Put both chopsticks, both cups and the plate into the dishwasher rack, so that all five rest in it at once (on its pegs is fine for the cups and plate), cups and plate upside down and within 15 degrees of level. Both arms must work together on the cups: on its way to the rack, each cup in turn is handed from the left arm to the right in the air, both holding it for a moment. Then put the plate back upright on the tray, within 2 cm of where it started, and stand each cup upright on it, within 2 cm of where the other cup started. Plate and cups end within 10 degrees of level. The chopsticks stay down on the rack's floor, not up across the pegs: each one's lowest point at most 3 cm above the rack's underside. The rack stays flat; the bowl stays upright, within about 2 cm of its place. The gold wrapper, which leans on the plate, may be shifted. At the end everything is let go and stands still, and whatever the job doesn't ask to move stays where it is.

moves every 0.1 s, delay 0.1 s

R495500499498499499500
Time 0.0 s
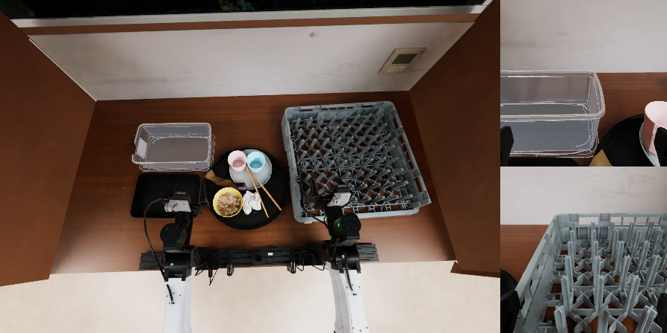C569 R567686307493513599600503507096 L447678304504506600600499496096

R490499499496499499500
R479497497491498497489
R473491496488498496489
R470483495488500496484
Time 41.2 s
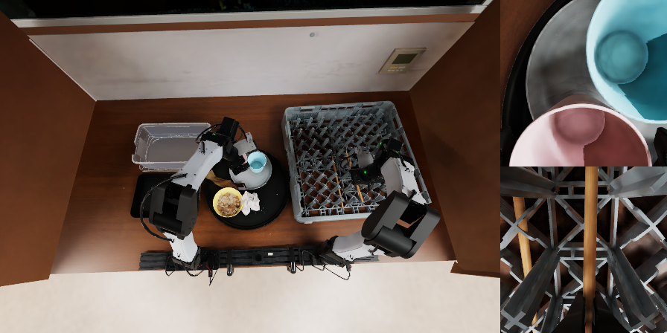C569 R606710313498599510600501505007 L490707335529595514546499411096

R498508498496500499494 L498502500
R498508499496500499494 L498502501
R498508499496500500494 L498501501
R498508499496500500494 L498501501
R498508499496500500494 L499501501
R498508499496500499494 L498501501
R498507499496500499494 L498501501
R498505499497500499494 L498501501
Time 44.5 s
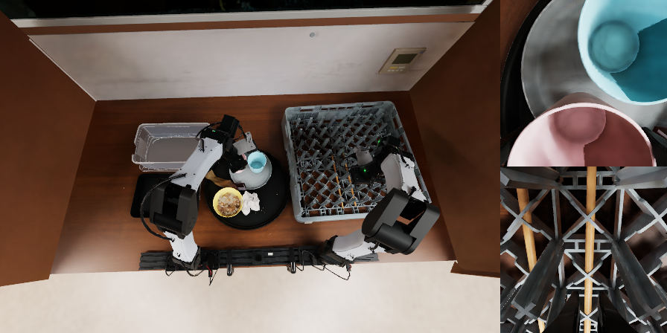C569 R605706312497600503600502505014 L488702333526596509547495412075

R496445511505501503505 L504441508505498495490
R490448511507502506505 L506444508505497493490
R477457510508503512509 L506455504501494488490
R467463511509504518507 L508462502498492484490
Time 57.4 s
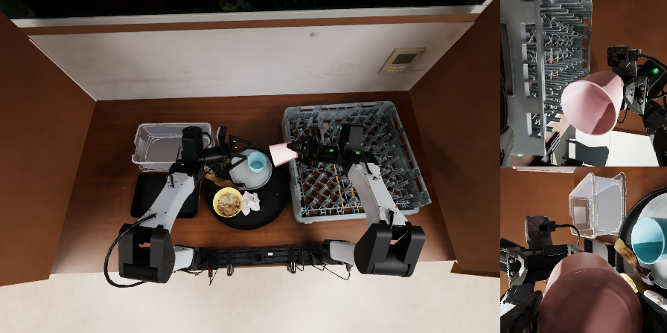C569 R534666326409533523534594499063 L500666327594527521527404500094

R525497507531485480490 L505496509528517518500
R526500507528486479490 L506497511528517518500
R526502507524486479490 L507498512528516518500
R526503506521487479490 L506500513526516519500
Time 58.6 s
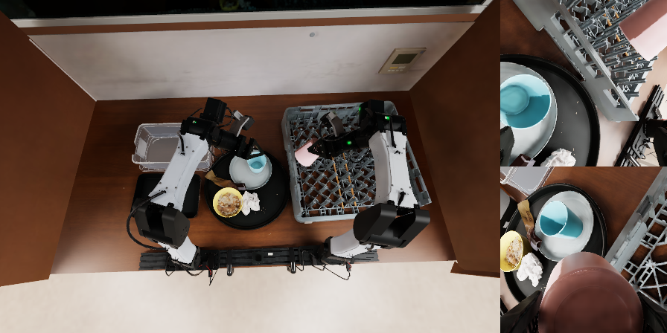C569 R557669330439577519570541559063 L504669329570572503559445442095

R529505500509491479490 L502508511516514520500
R529504499509491479490 L502508511516514521500
R528504498509491480490 L502508512515514521500
R527502499510492481490 L502508512514514521500
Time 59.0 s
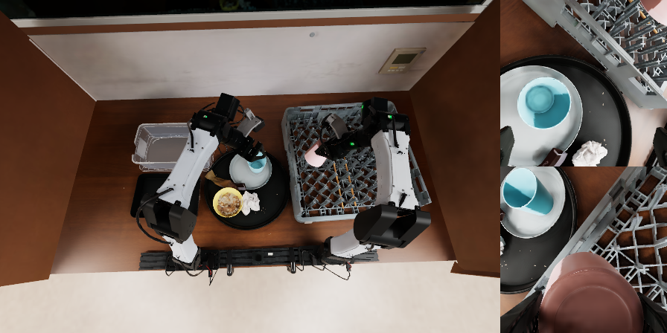C569 R565672330455587520570520569063 L506671330555584505559466427095

R523505498509493484490 L501508512514514521500
R518512494506495487490 L500508511514514521500
R512521491502497492490 L500512511513513519500
R508526490500499496490 L500516511511511517500
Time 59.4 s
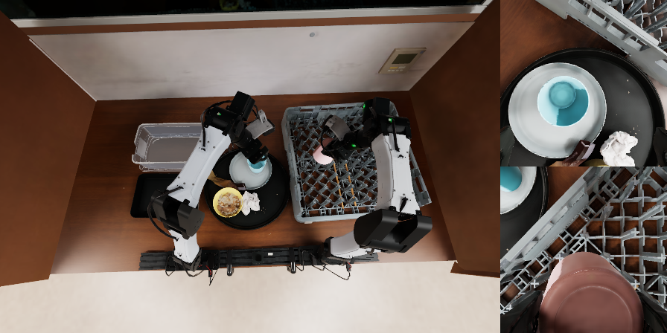C569 R571675333468591527567502575063 L507672331538592510553487416095

R504520490 L499523510508508513500
R502512490 L499526509505505509500
R502505491 L497528504501504507500
R501502492 L496526500499503506500
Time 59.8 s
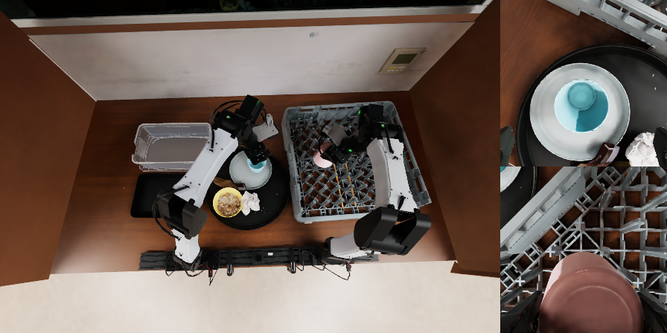C569 R571681332470592526566500575063 L507678333530594515549498413095

R501500492 L498521500500503504500
R501500492 L499519499499502503500
R501500492 L499515498
R501500492 L500512498
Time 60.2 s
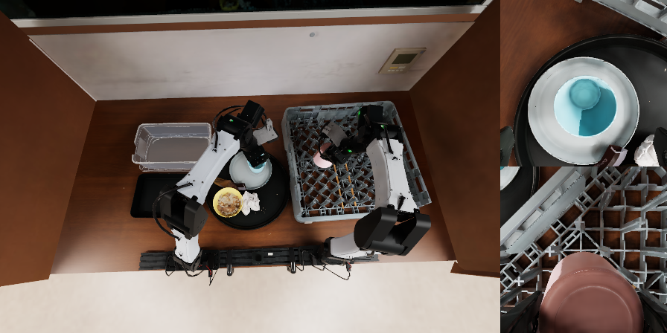C569 R571681332470592526566500575063 L506684334528595515548499412095

R501499492 L500509498
R501499492 L500508498
R500499494 L500508498
R500500494 L500508498
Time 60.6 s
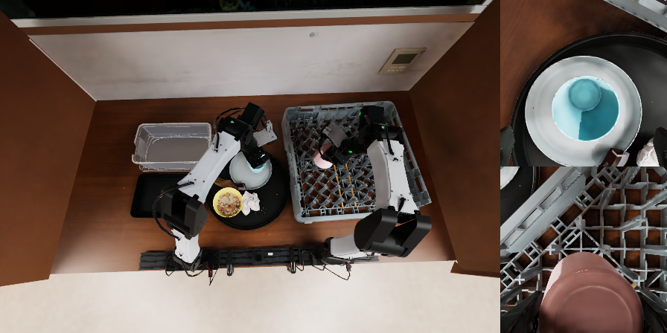C569 R572681332470592527566500575063 L506686334528595514548499412095

R500500495 L500505498
R500500495 L500502498
R500499495 L500501498
R500500495 L500501498
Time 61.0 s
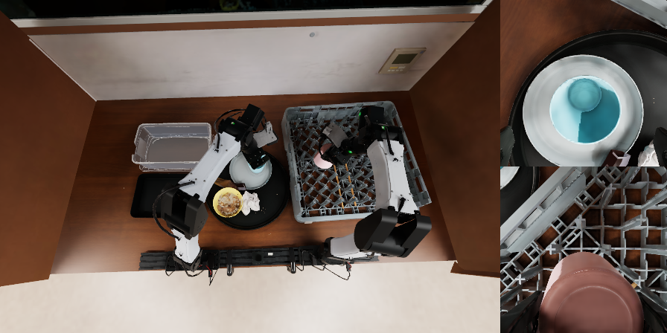C569 R572681331470592526566500575063 L506688333528595514548499412095

R500499495
R500499495
R499500495
R500500495
R500500495
R500499495
R499500495
R500499495
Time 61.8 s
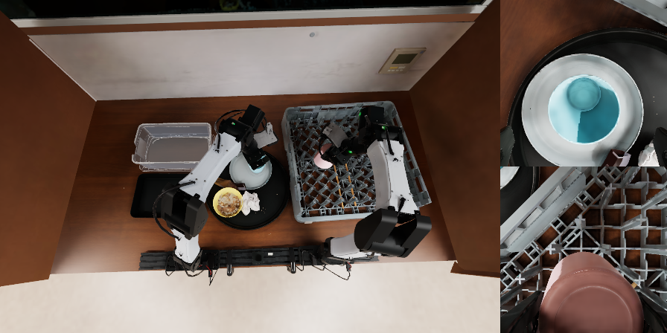C569 R572681331470592526566500575063 L506688333527595513547499412095

R500499495
R500499495
R499499495
R499499495
R500500495
R500499495
R499500495
R499499495
R499500495
R500499495
R499499495
R499500495
R499500495
R499500495
R499499495
R500500495
R500499496
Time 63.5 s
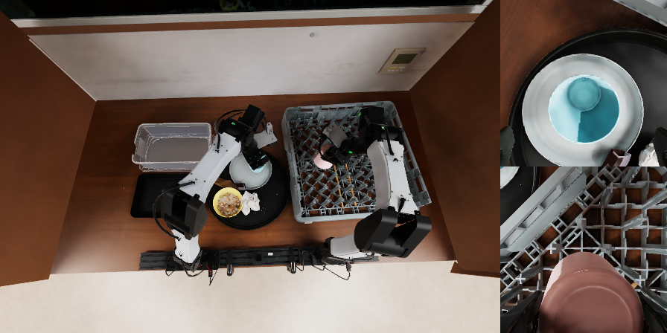C569 R572681331470592526566500575063 L506688333527595514547499412095

R499500496
R499499496
R499499496
R498500497 L500503500
R498502497 L500507500
R497506497 L501516501
R496510498500500503490 L502523502
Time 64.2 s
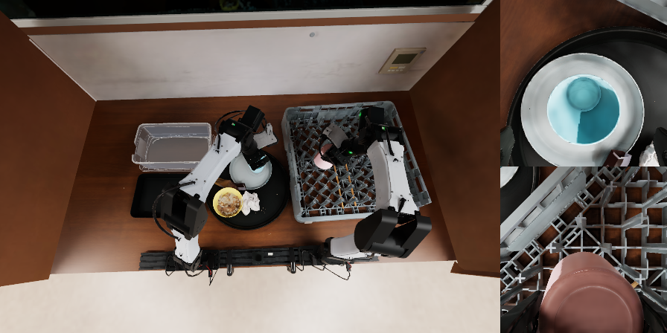C569 R572682331470592527566500575063 L506690333528595514547499412095

R496517498500500503490 L502529501
R495522497500500503490 L502532501
R495527496499500504490 L502533500
R495529495499500504490 L502533501
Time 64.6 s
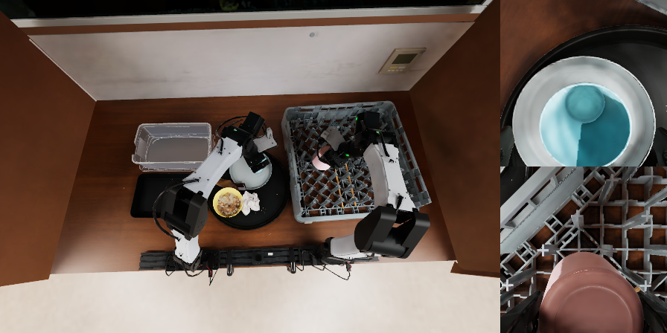C569 R572690332470591528566499575063 L507698334529595516547500412095

R495528495499500503490 L502530500
R495525495498500503490 L502527501497500502500
R495521496498500503490 L501526500497500502500
R496515496498501503490 L500524500497500502500
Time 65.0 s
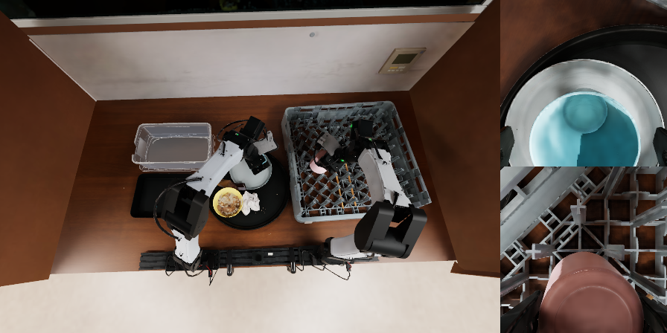C569 R572697332470591529566498575063 L508702334530594517546502411095

R496515496497501503490 L499523499496500502500
R497515496497501503490 L500521500496500502500
R497515496497500503490 L500520500496500502500
R497516496497500503490 L500520500496500502500
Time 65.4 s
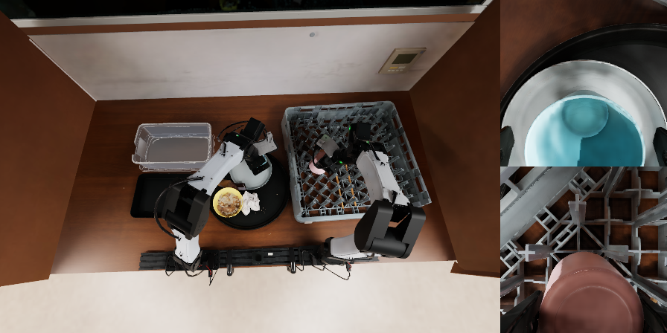C569 R572700331470591529566497575063 L508703334529594517546501411095

R496516496497500503490 L500519500497500502500
R496517496496500504490 L500519500497499502500
R496517495496500504490 L500518499496499502500
R496514496496500504490 L500517499496500502500
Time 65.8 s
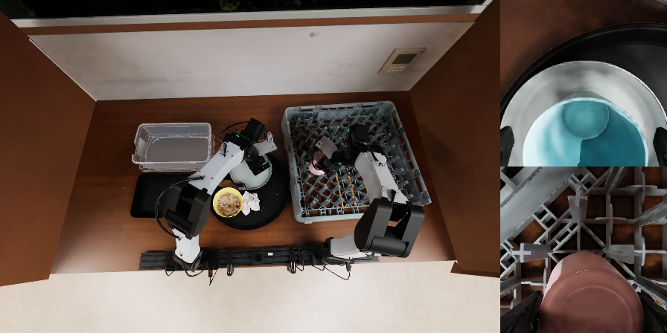C569 R572703332470591530566497575063 L508704334529594517546501411095

R496511496497500503490 L499517500496499502500
R496509496497500503490 L500517500496499502500
R496508496497500503490 L500517500496500502500
R496507496497501503490 L499517500496499502500
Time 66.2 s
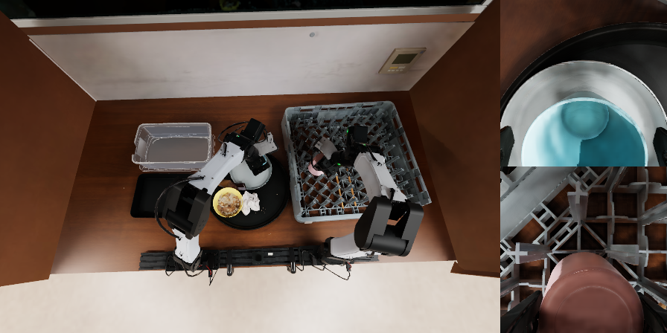C569 R572704331470591529566498575063 L508704334529594517546501411095

R496507496497501503490 L500516500497499502500
R497507496497501503490 L500515500497500502500
R497507496497500503490 L499515500497499502500
R497507497497500503490 L499515500497499502500
R496507497497500503490 L499515500496499502500
R496506497497500503490 L499515500496499501500
R496506497497501503490 L500515500497499501500
R497506497497501503490 L500515500497499501500
R497507497497501503490 L499515500496499502500
R497506497497500503490 L499515500496499502500
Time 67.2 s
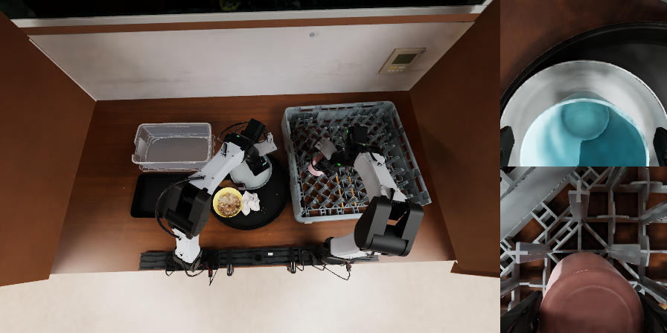C569 R572704331470591529566498575063 L508705334529594517546502411095

R496506497497500503490 L500515500496499501500
R496506497497500503490 L500514500496499501500
R497506497497501503490 L499514500496499502500
R497506497497501503490 L499514500496499502500
R497506497497501503490 L500515500497499501500
R496506497497500503490 L500514500497499501500
R496506497497500503490 L499515500496499502500
R497506497497500503490 L499514500496499502500
R497505497497500503490 L500514500496499501500
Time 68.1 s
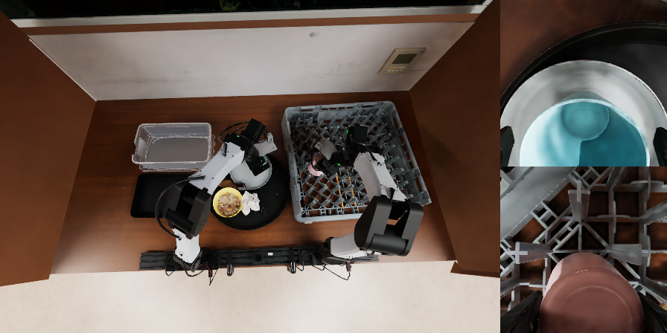C569 R571704331470591529566498575063 L508705334529594517546502411095

R496505497498500503490 L500514500496499501500
R497505497498501503490 L499514500496499502500
R497504497498501503490 L499514500496499502500
R497504497498500503490 L500514500497499501500
R497504498498500503490 L500514501497499501500
R497504498498500503490 L500514500497499501500
R497504498498501503490 L499518500496499502500
R498504498498501502490 L499521500495499502500
R498504498498501502490 L499523500494499502500
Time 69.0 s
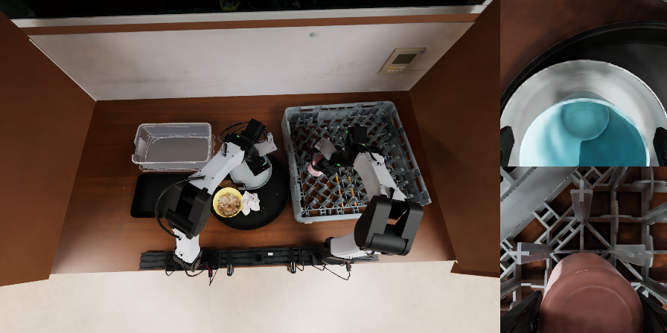C569 R571705331469591529566499575063 L508705334529594517546501411095

R498504498498500502490 L499521500495499502500
R498504498498500502490 L500518500496499502500
R498504498498501502490 L500510501
R498504498498501502490 L500506501498499500500
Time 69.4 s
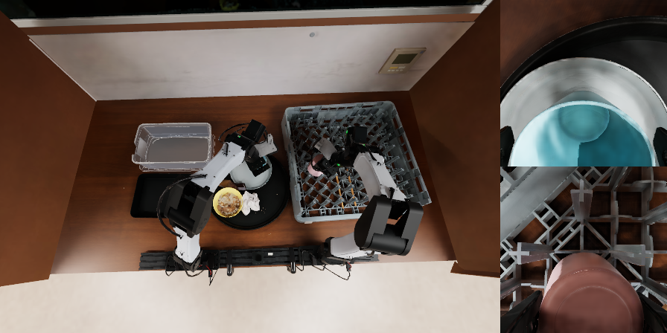C569 R571705331469591528566499575063 L508707334528595515546500411095

R498504498498501502490 L500506501
R498504498498500502490 L500506501
R498504498498500502490 L500506501
R498504498498500502490 L500506501
R498504498498501502490 L500506501
R498504498498501502490 L500506501
R498503498498501502490 L500506501
R498503498 L500506501
R498503498 L500506501
R498503498 L501505501
R498503498 L501503501
R498503498 L502500501
R498502498 L502498501
